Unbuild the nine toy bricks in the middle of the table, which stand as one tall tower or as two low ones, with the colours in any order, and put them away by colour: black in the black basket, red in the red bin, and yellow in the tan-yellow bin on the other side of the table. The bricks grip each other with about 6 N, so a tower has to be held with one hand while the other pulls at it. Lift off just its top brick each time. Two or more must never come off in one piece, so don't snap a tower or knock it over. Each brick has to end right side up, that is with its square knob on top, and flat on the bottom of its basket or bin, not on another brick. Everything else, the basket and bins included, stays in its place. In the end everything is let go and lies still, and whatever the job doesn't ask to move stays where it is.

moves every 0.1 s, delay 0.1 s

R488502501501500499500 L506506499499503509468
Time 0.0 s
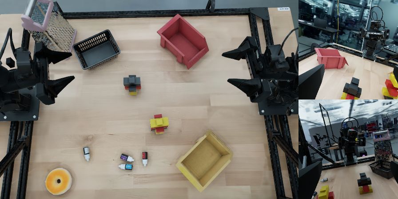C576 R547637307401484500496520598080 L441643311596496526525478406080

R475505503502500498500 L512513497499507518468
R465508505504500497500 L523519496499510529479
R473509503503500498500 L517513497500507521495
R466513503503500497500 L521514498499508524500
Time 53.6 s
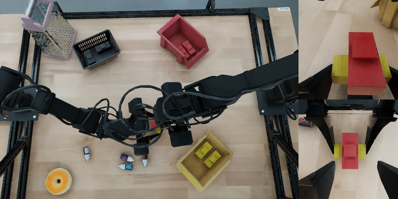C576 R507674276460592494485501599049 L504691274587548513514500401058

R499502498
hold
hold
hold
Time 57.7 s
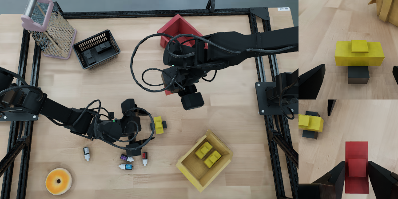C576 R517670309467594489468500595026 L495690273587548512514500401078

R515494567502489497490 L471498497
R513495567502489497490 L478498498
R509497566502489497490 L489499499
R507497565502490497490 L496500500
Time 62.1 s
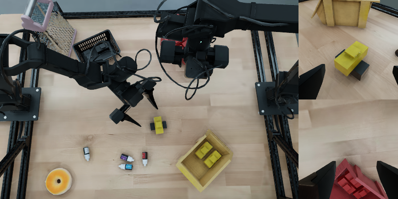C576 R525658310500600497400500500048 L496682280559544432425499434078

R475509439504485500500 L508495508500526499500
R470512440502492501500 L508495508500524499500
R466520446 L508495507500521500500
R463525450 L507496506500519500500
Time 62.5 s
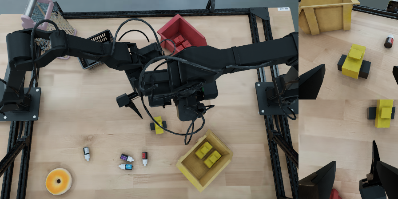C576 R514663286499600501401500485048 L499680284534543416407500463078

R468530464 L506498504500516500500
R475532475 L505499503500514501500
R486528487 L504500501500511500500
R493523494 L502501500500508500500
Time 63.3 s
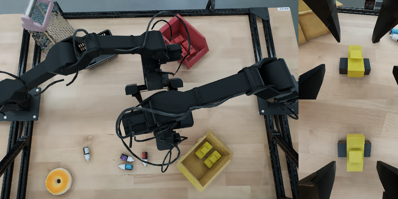C576 R504679274499600501401500485048 L502680285513542410401499485078

hold
hold
hold
R499508500500500500494 L501512490499500500494
R498516501500501500494 L502525481499500500494
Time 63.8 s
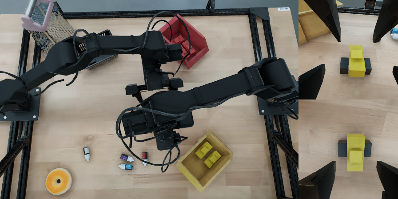C576 R504679274499600501401499485046 L502681284513542410401499485077

R499521502500501499495 L503531476
R499519501 L503529477
R500515500 L502522483
R500512501 L501516488
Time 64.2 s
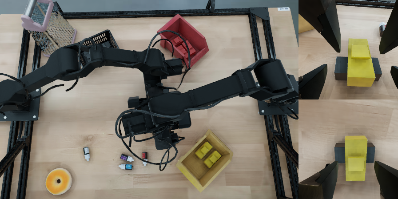C576 R503687274500600501401500486042 L503693275513542410401499485074

R500507500500500500472 L502507494500500499472
R500503500500500500472 L501503497500500500472
R500501499500500500482 L500500499500500500483
R501502499500499500489 L500500500500500500489
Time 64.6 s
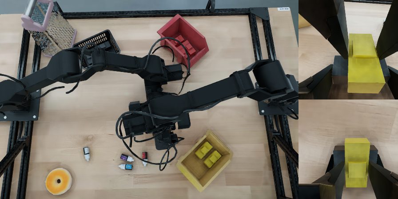C576 R503688274500600501401500486026 L503695273513542410401499485058

R501502501500500500489 L500500501500500500489
R500501501500500500489 L500500500500500500489
R500499500
R501496500
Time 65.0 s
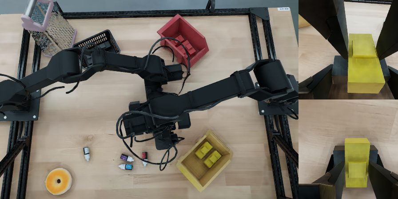C576 R503688274499600501401500486026 L503695273513542410401499485058

R500490500
R500486500
R499480500
R501476499 L499503501
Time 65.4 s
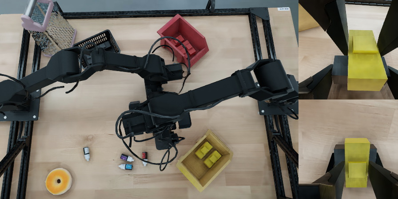C576 R503684274499600501401500486026 L503695274513542410401499485058

R500485500
R500495500
hold
hold
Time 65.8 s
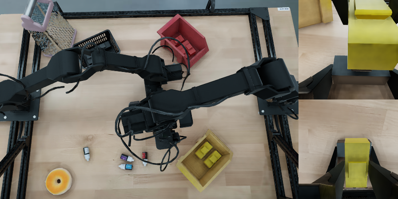C576 R504680274500600501401500486026 L503695274513542410401499485058

hold
hold
R509489491500496500490 L500500499500500501522
R518478482500492500490 L500499500500500500523
R531469467500484500490 L500496503500500500517
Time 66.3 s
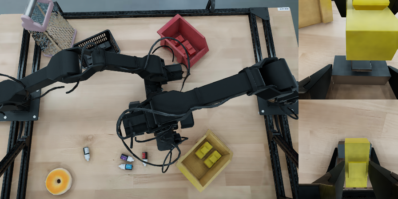C576 R506676271499600501402499481026 L503695273513542410401499485076

R542469458501478499490 L499492506
R548476451501474500490 L500485512
R550484449500473500490 L499482515
R544496454500476500490 L498475518
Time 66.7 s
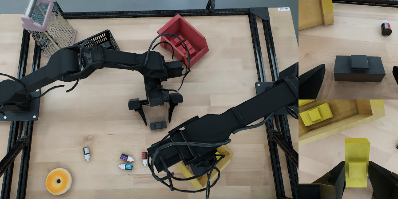C576 R525666253499600502413500450026 L503690277513542410401499485078

R538505460500480500490 L497472522
R526513473500487500490 L498475518
R517515482500491501490 L498481514
R506509493500496500490 L499491507
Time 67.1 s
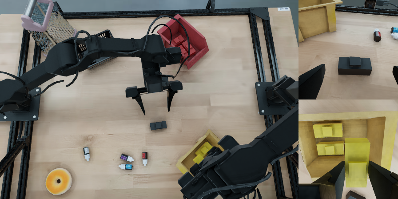C576 R537669241499600501426500433026 L502681284513542410401499485078

R502503498 L500497503
hold
hold
hold
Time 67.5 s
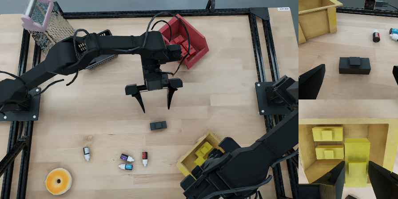C576 R537670241499600501427500432026 L502681285513542410401499485078

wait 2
R500517499
R500533498
R500541499
R499539500
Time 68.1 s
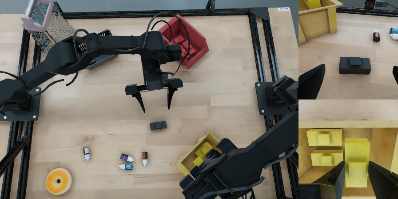C576 R537680240499600501427500432026 L502680285513542410401499485078

R499529500
R499520500
R500510500
R500505500
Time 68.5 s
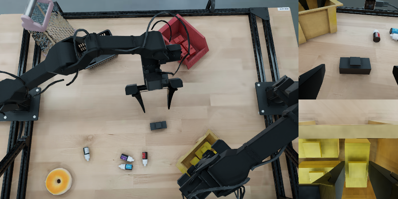C576 R537689241499600501427500432026 L502680285513542410401499485078

R499501499500500501514
R499501499500500501506
hold
hold
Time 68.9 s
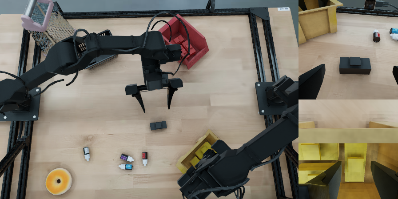C576 R537690240498600501427500432032 L502680285513542410401499485078

hold
hold
R501491501 L501501497509500501500
R500482501 L501501493516499502500
R500470500 L502502489527499503500
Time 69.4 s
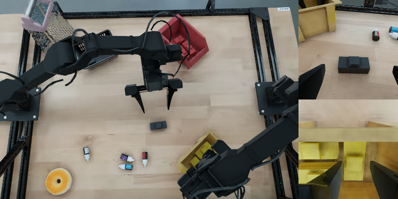C576 R537687240498600501427500432032 L502681284512552415401499485078

R500463500 L503503488533499503500
R502463501 L503504489537499504500
R504467504 L503504488537498503500
R510476508 L502503489532499503500
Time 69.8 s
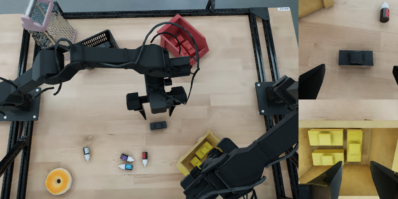C576 R538673241499600502427500431032 L503683279507586449401500486078

R514482511 L502503491527499503500
R513488510 L501503494519499502500
R509491508 L501505496515499501500
R504495504 L501503498507499500500
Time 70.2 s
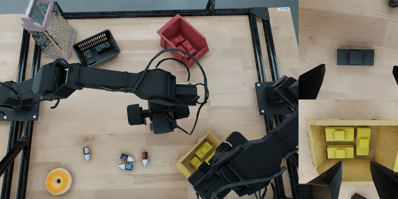C576 R543667245498600501427500431032 L503684276503597477401500486078

R501498501
hold
hold
hold
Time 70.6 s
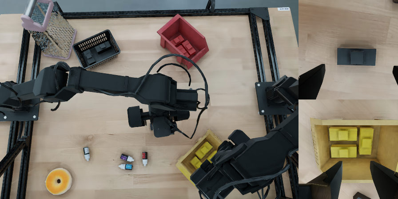C576 R543667245498600501427500431032 L503684276503598479401500485078

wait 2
L501512497500500501494
L502524496500500501494
L501526495
L500521495
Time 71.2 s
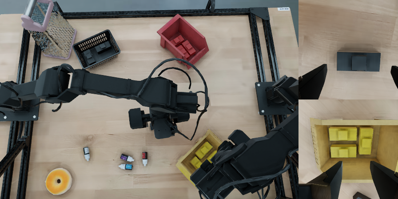C576 R543667245498600501427500431032 L503691275502598479401499485074

L501510498500500500472
L500505499500500500472
L500502500500500500482
L500501500500500500489
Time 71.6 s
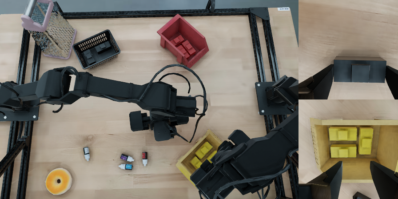C576 R543667245498600501427500431032 L504694274503598479401499486057

L500502500500500500489
L500502500500500500489
L499495500
L499489500
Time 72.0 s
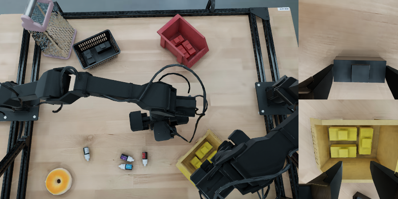C576 R543667245498600501427500431032 L504693274503598479401500486057

L499479501
L499472502
L500480502
L501493501
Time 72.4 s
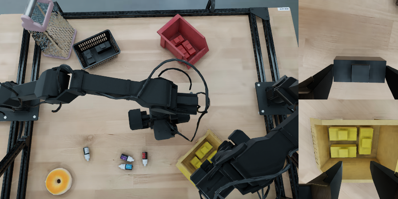C576 R543667245498600501427500431032 L503685275502598479401499485057

hold
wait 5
L492495510500498500490
L485490520
L475489537501495501490
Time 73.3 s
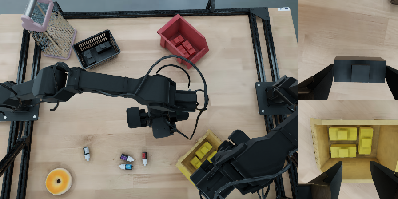C576 R543667245498600501427500431032 L500684278503598479401499483057

L468489547501494500490
L461492553500493501490
L461491555500493500490
L461492555501492500490
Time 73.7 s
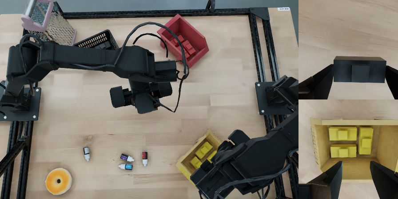C576 R543667245498600501427500431032 L485679298503598480403498474057

L461492554501492500490
L460493555501492501490
L460494555501492501490
L461495554500492501490
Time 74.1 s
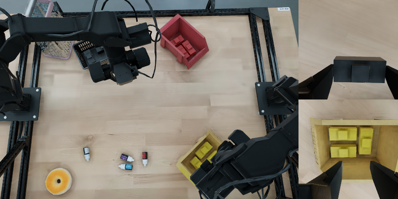C576 R543667245498600501427500431032 L469676319506598481407498463057

L462496553500493500490
L467498544500495500490
L472499538501496500490
L480502526501497501490
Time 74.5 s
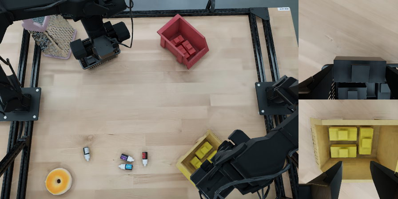C576 R543667245498600501427500431032 L455675337507598482410499456057

L486504519
L494503508
L498501503
hold
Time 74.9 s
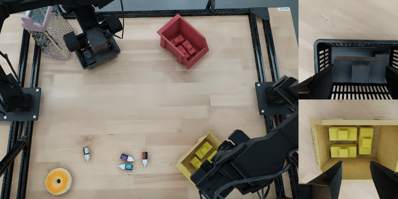C576 R543667245498600501427500431032 L452676341507598482411498455057

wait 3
L502511501500499500490
L505521504
L504532503
L502535502
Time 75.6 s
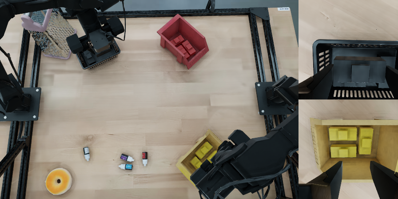C576 R543667245498600501427500431032 L453683342507598482411498454057

L500529500
L500520500
L500510500
L500505500
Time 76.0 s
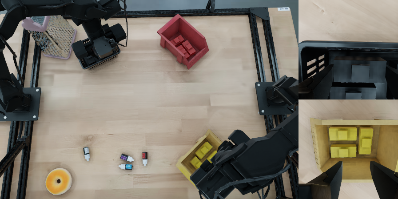C576 R543667245498600501427500431032 L453692342507598482411498454058

L500502500500500501514
L500502500500500501506
hold
hold
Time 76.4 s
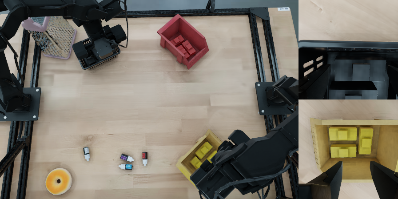C576 R543667245498600501427500431032 L453692342507598482411498454064

hold
hold
L500483500
L500466499
L494454496
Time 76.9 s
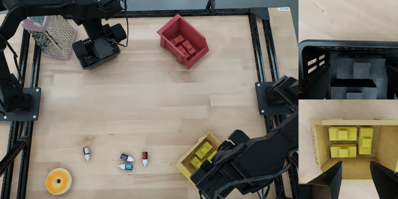C576 R543667245498600501427500431032 L453686342507598482411498454064

L488453492500500499500
L484468490
L483485490501500498500
L489496493
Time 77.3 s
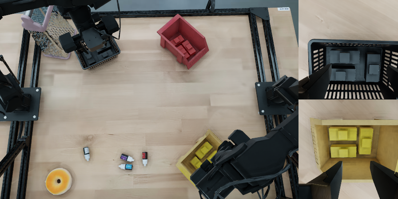C576 R543667245498600501427500431032 L447673338507598483411498454064

L497499498
hold
hold
hold
